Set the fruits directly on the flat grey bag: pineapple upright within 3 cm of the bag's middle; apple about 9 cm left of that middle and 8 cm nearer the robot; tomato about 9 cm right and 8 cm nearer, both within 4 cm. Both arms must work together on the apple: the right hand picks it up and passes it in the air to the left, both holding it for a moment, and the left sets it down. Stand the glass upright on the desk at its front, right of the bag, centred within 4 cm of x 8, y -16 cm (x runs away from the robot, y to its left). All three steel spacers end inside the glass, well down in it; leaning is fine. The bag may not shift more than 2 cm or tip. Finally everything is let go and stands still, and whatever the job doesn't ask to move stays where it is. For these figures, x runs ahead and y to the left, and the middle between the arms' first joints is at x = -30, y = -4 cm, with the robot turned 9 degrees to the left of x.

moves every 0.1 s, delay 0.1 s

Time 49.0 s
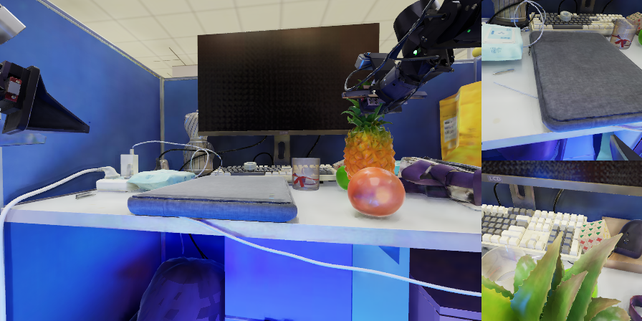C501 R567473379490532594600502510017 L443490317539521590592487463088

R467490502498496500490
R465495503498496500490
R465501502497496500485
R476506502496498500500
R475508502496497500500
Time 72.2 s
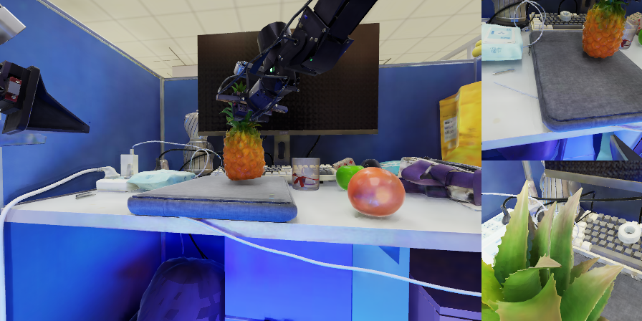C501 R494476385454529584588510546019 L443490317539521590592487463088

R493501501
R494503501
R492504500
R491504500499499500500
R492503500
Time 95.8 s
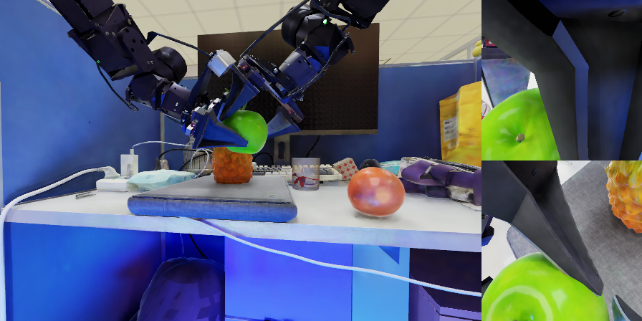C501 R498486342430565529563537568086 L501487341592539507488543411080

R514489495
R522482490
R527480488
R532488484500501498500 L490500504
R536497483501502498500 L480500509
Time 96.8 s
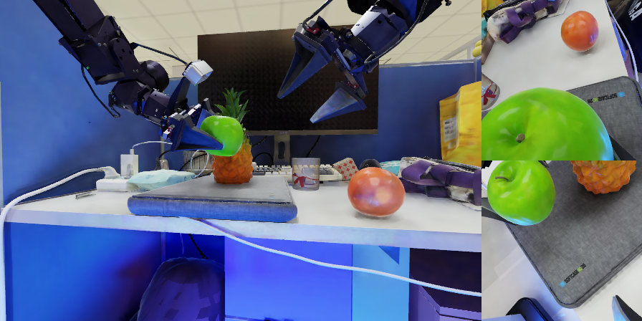C501 R521480332435566538570532563086 L490489349592539508490542410080

R527507493505509495500 L481505508498503498490
R532510490505510494500 L479506511498503498490
R537512489506512492500 L474508515497502498490
R525508494504508494500 L484505508
R524511495504510494500 L486507506498502498490
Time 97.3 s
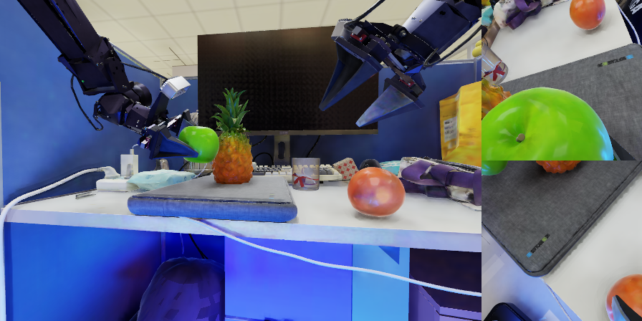C501 R535484326447567552581522554086 L478492357592538507490540409080

R530515494504513492500 L484509510498502498490
R530515495504513492500 L482509511497501498490
R529515499504514492500 L484511509497502498490
R527516500504514492500 L489511506497502497490
R524513501504513492500 L492511503497502497490
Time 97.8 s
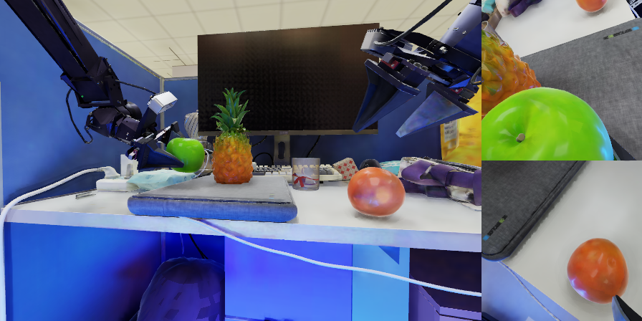C501 R546490323464568564591510541086 L470498363592538505490538408080

R519511504503509495500 L495508501498501498490
R515510505502506497500 L498505500499501498490
R513510504501504498500 L500504499499501497490
R510508504501503498500 L501503499499501497490
R508507503501502498500 L501501498
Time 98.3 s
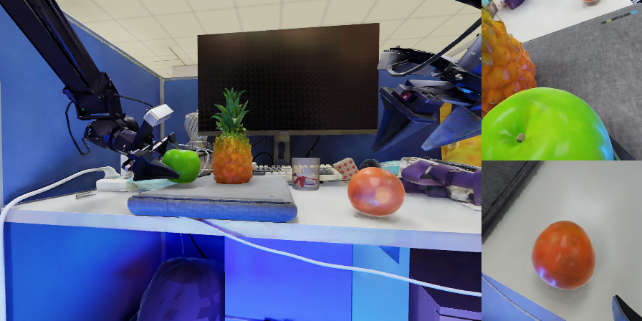C501 R553496324475568569595504531086 L468503364592538504489536407080

R505506504 L500502498
R504506505 L501504497
R503506506 L501505497
R502506505 L501505497
R502504503 L501505497
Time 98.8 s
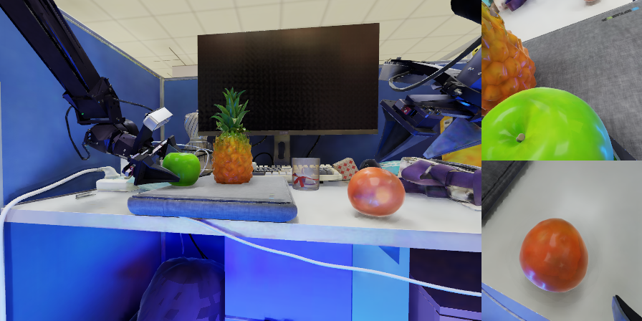C501 R555498325477569569596503529086 L468505365593536504490537408080

R502502502 L500504497
R502501501 L499504497
R501501501 L499504497
R501501501 L500504497
R502501501 L500504497
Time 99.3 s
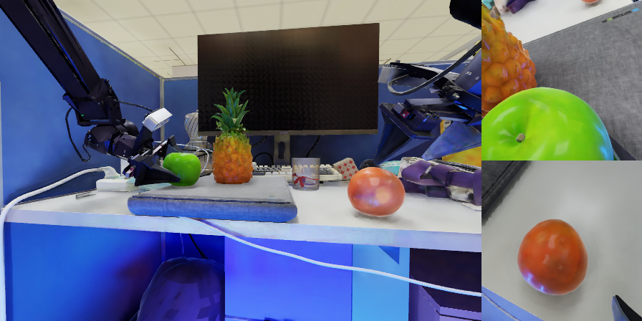C501 R555499326477568569595502530086 L469505365594535504490538408080

R502501500 L500504497
L499504497
L499504498
L499504499
L500504499
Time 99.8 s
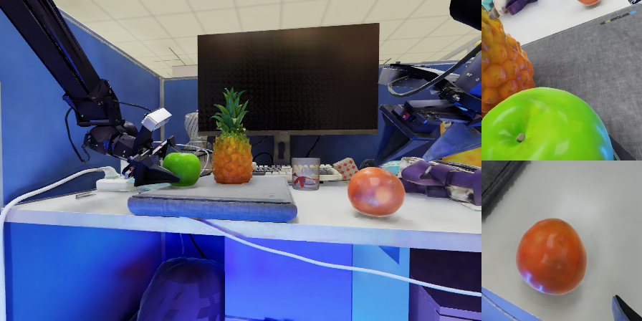C501 R555499326477568569596502529086 L469505364594534503490537408080

L499503499
L499503500
L499503500
L499502501
L499502501
L499502500
L499502500
L499502501
L500502501
R497508510
R495515519
R496510515 L499502500
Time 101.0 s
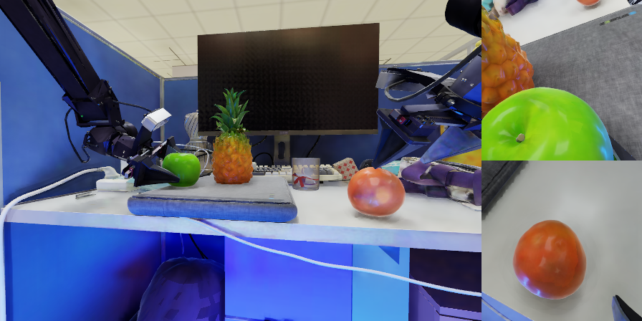C501 R555502328478569569596502529086 L468505364594534503490537408080

R495507514 L499502500
R495509515 L499502500
R495511515 L499502500
R496508513 L499502500
R496506510
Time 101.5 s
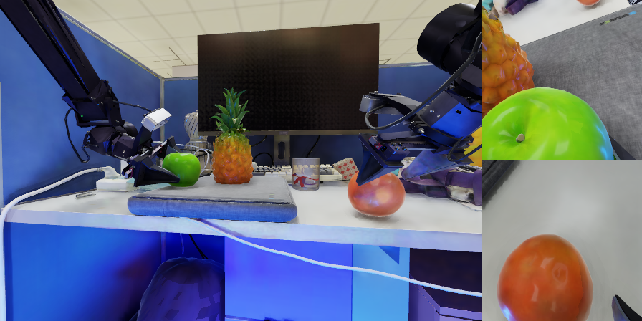C501 R553507334478569569595501530086 L468505364594534503490537408080

R497504508
R497504507
R497504507
R497503507
R497503508
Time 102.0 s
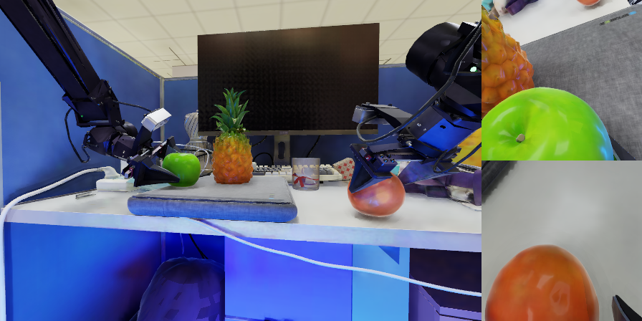C501 R552511337478569569595501530086 L468505364594534503490537408080

R498501506
R498499504
R499498502
R499498501
hold
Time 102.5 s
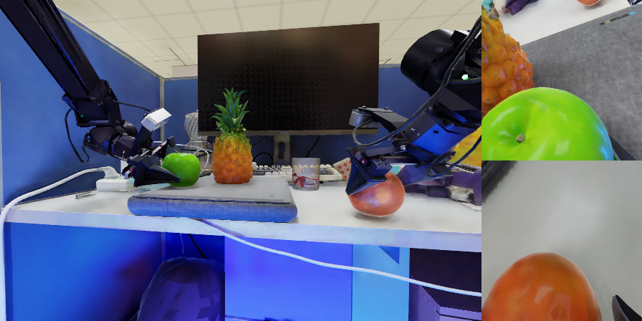C501 R552511339478569569595501530086 L468505364594534503490537408080

hold
hold
hold
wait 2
R500500500500500500475
R500501500500500500475
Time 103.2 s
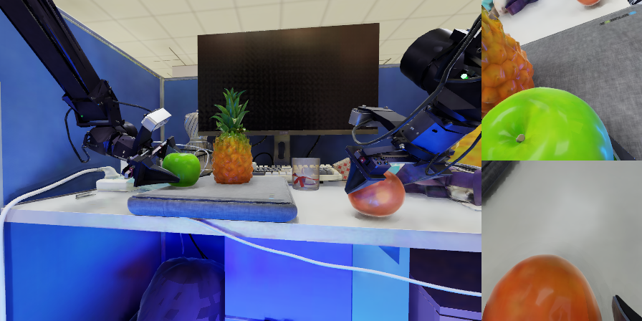C501 R552511339478568569596501529081 L468505364594534503490537408080

R500501500500500500486
R500500500500500500490
R500500500500500500490
R500501500500500500491
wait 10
R500491500 L500501500500500501514
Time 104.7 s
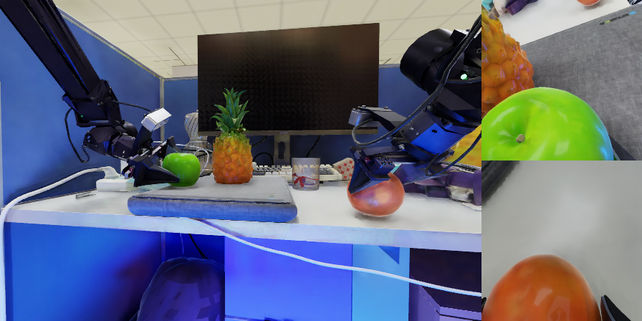C501 R552511339478568570596501529071 L468505364594534503490537408080

R499481500 L500500500500500501508
R491474504 L499500500500500501506
R484474507 L503488500502502495500
R486484505 L502486500502502495500
R491491503499500500490 L501485501503502494500
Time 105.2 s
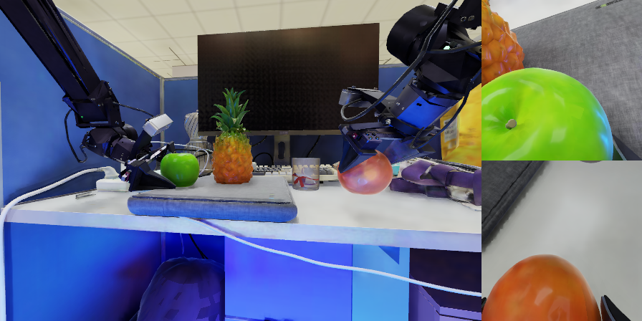C501 R547502341477568570595501530071 L467508363591541503489532406087

R484492506498498500490 L491478499503502493500
R473488512499496500490 L480470498503502493500
R467485514500496500490 L474465497503501493500
R479490509 L485469497504502492500
R480493509500498499490 L485474503504498496500
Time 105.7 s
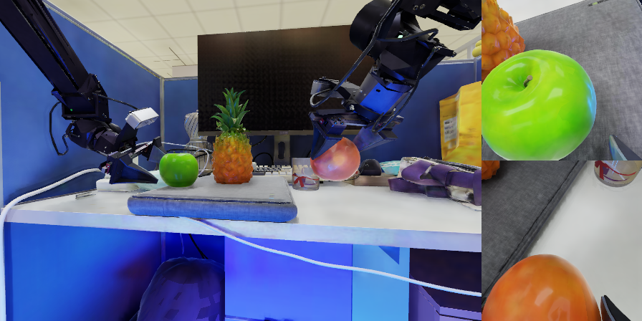C501 R537497346473568568594502535071 L458505362590543502488530405087

R476493511499497499490 L481477509505494501500
R469492513500495500490 L475482516504489506500
R468494514500495500490 L474487520504486507500
R470498513500495500490 L478492521503485508500
R472499513500496500490 L482493522503485508500
